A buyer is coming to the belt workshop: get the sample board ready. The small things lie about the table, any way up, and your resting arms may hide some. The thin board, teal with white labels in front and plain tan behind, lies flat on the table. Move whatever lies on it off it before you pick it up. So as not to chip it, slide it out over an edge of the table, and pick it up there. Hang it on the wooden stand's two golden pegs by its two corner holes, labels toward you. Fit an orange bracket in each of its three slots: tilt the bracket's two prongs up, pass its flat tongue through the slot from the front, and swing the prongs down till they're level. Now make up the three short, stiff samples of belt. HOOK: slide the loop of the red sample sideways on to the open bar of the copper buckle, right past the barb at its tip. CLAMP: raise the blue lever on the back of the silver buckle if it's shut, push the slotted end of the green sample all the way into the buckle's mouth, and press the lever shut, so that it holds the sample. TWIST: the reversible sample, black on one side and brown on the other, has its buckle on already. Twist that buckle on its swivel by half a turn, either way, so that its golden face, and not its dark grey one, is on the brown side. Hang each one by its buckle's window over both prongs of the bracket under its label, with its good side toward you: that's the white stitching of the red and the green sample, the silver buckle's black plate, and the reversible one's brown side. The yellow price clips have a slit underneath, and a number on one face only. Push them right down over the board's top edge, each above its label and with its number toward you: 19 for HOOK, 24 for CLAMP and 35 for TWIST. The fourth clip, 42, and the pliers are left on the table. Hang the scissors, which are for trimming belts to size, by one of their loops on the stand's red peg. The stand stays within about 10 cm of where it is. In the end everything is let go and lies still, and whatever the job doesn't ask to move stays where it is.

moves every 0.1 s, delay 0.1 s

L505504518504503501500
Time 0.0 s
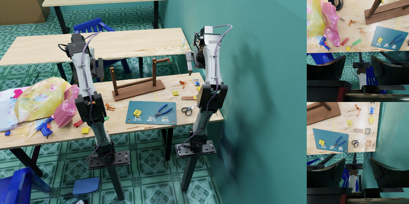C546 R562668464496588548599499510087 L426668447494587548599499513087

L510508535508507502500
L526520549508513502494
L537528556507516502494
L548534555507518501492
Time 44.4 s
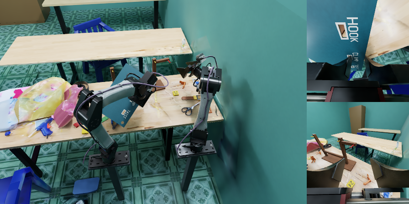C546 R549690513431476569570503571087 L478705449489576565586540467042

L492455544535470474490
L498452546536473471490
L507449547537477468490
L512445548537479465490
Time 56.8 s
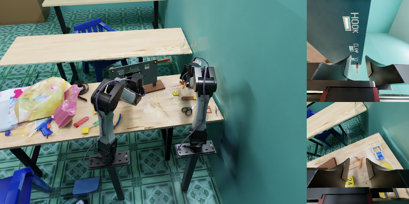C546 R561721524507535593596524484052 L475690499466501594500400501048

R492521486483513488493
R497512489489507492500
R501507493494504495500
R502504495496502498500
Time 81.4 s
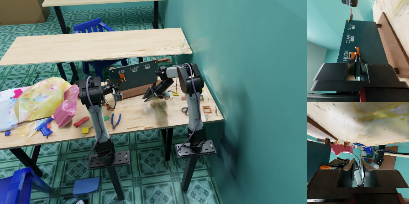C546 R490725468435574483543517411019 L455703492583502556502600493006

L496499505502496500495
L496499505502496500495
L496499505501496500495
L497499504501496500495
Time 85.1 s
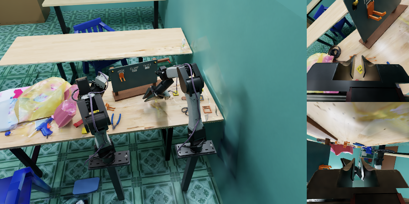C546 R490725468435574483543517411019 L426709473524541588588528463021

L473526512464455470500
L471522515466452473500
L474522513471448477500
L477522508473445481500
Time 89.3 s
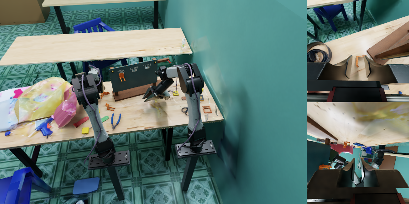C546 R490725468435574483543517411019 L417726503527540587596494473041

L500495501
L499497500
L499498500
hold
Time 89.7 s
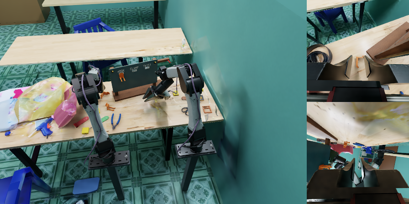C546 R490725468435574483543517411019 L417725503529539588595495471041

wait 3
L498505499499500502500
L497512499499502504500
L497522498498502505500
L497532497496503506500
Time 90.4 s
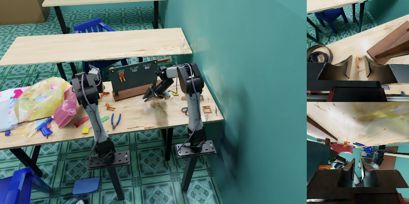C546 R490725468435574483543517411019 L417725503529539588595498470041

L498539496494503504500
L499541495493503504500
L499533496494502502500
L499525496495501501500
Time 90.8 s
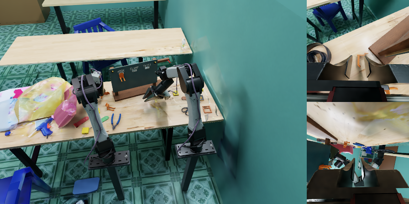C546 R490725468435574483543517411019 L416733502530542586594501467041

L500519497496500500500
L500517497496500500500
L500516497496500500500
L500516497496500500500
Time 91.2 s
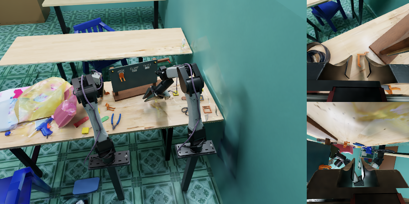C546 R490725468435574483543517411019 L416734502530543585594502466041

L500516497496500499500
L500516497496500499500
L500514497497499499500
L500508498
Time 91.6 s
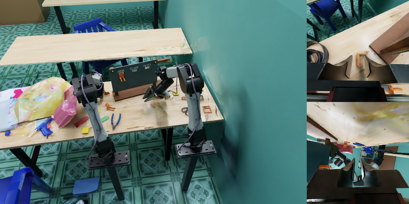C546 R490725468435574483543517411019 L416737502530545584594501465041

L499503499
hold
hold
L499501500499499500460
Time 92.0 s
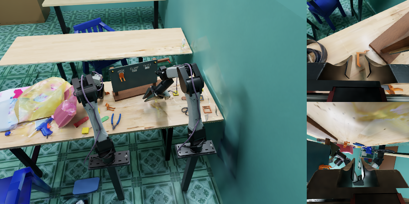C546 R490725468435574483543517411019 L416738501530545584594501465041

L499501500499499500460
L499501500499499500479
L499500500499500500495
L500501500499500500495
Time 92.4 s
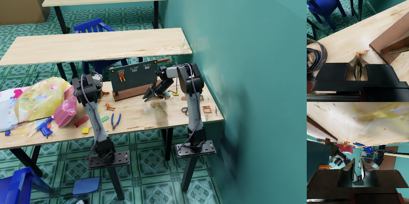C546 R490725468435574483543517411019 L416738501530545584594501466006

L500500500499500500495
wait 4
R503501497513489502500 L500486498498500499495
R507502494526478505500 L501471497497500498495
R512499491540468507500 L500458499499500499495
R516494491549463508500 L500445501503500501495
R519492493554460508500 L499448504506500502495
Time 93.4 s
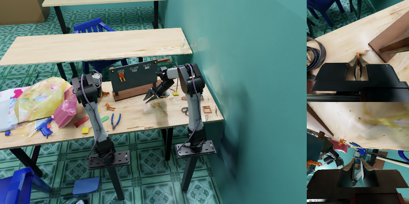C546 R492725465434574486557537427019 L417736500531550581594496466006

R520493494556459506500 L500458504507501502495
R521497496557458504500 L502473492504502501495
R522500497557458502500 L504481481502502500495
R522501502558458500500 L504474469503502501495
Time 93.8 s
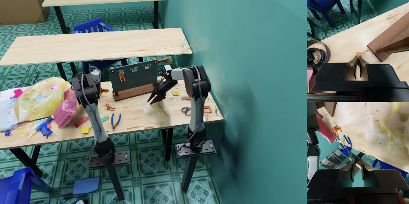C546 R497722462431572497571568480019 L416731499530550581594496467006

R522501505558459499500 L505469461504503501495
R521500508559459497500 L506466459506503502495
R520500511559460496500 L508468460507504501495
R519498514560460494500 L512474460506505500495
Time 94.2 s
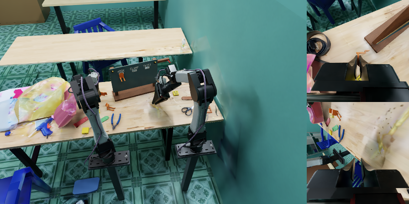C546 R504721460428569506565563543019 L416727487528552581595497469006

R519497517561461493500 L514478461506506500495
R518496514557464492505 L515480462506505500495
R517495511552467491505 L516480463506505499495
R512491511543474492500 L518485465505505498495
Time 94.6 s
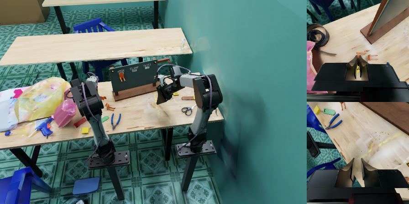C546 R509721461426566516541526587022 L418724474527552581595498470006

R509489513535480493500 L521490467504504497495
R505491513524487496500 L524494468502504495495
R504495511515493497500 L525495469501503493495
R502499508509496498500 L527493472499501491495
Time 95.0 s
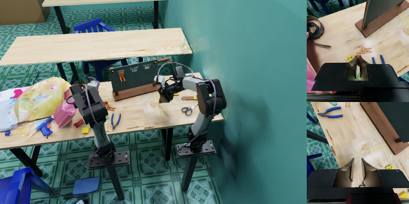C546 R512718462425563521524496597024 L422724464528553580595495470006

R502500506506498499500 L530494474497500488495
R501500506505499499500 L534494476495500486495
R501500505504500500500 L536495477493500485495
R501500505503500500500 L536496479491498484495
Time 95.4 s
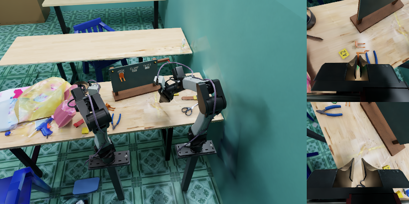C546 R512718463425563521521492597024 L427725456529555578596486474006

R501499504 L534497480489496484495
R500499503 L531493485487493483495
R500499501 L531489489486492482495
L535489493482491477495
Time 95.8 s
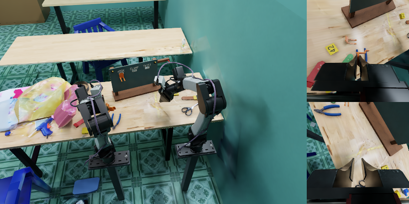C546 R512718464425562523521490597024 L436725452534560572593469481006

L538488497480490474495
L542486501476489470495
L547488501472488467495
L551485503467486465495
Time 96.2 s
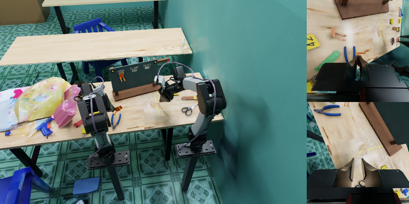C546 R512718464425562523521490597024 L446724451543565562584445499006

L555482504464486464495
L554484508461482469495
L552487509459480475495
L553489507460479482495
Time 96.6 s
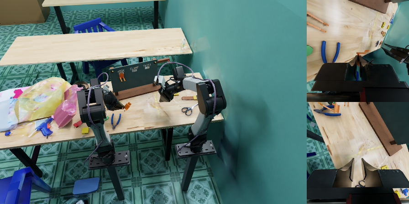C546 R512718464425562523521490597024 L460723454555570545563430533006

L551491505460479487495
L550494501462479491495
L547497499464480494495
L542498498467482496495
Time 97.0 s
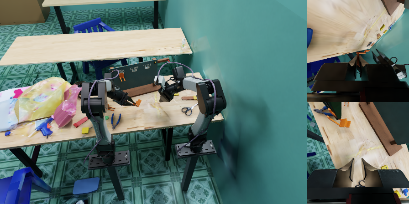C546 R512718464425562523521490597024 L476722457558577528547441566006

L538498498470483497495
L534498499472484497495
L532498497472485497495
L533498497471485498495
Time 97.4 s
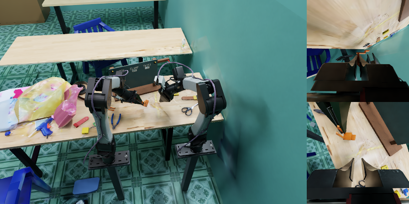C546 R512718464425562523521490597024 L488723458557581513535461585006

L535498496470486498495
L539497509474489496495
L541497521478492493495
L526499523485494493495
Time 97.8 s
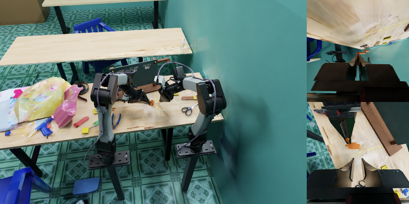C546 R512718464425562523521490597024 L497725462556583501524483596006

L510500517490496493495
L503497503493498494495
L504493498495499494495
L504491496496499494495
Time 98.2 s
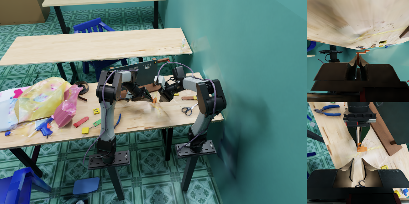C546 R512718464425562523521490597024 L500728469558582497521489597007

L505490495496499494495
L505490495496499495495
L505491495496499495495
L504491496497500495495
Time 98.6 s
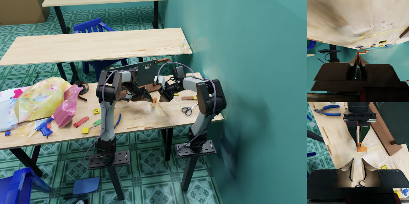C546 R512718464425562523521490597024 L501728468559581496520490597007

L503493497498500496495
L502495499
L501496500
L500498500
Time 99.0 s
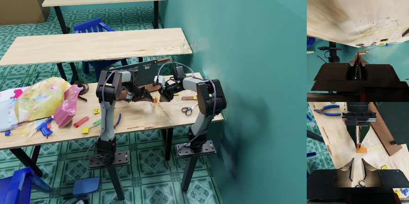C546 R512718464425562523521490597024 L502726467562578494519492598007

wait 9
R493506501498500500500
R485512503496500501500
R481517505496499501500
R478522507497497501500
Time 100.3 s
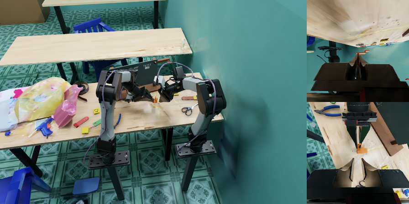C546 R511719464425563521521492597024 L502726467562578494519492598007

R483515510
R488507512503499501500
R491502511504500501500
R492501510503500501500
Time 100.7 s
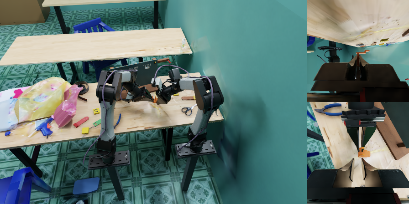C546 R508723464425563518519495598024 L502726467562578494519492598007

R493502508
R494503507
R494503507
R493503507
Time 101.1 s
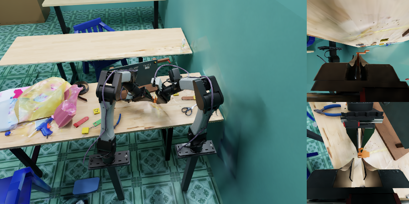C546 R508723464425563519519494598024 L502726467562578494519492598007

R494502506
R496501505
R498499504
R499498503
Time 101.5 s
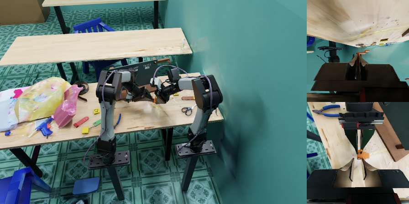C546 R506724465424563519519493598024 L501726468562578494519492598007

R499499502
hold
hold
hold
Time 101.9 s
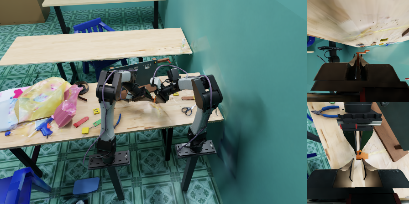C546 R506723466424562520519493598024 L501726468562578495519492598007

hold
R501500499500500500476
R501500499500500500476
R500500499500500500489
R500500499500500500494
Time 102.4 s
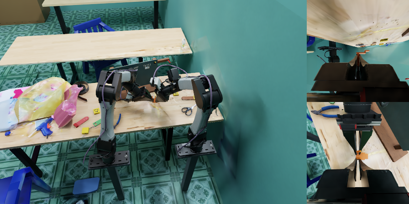C546 R506723466424562520519492598006 L501726467562578494519492598006

R500500499499500500494
R500500499499500500494
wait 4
L500500498499501501514
L499500495498501501514
L493490495500502501512
R501501498 L488480496502503500500
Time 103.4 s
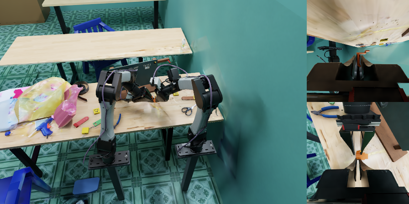C546 R506723467424562520519492598006 L501726467562578494519492598019

R499500498500498501494 L484473499503503500500
R497499498501497502494 L481471503503501500500
R493484510508492507494 L486481501
R488469522514488512494 L491492497498501501500
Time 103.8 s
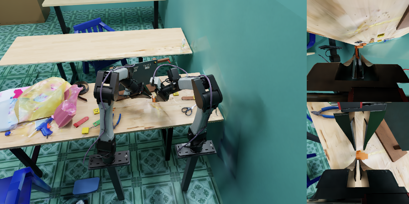C546 R506723467424562520519492598006 L498718470563578499520485597019

R485456537521484516494 L498499480496502503500
R485449547526483518494 L501501467495503505500
R489445556530484518494 L497498449496503507500
R494437567536487518494 L497499430492504509500
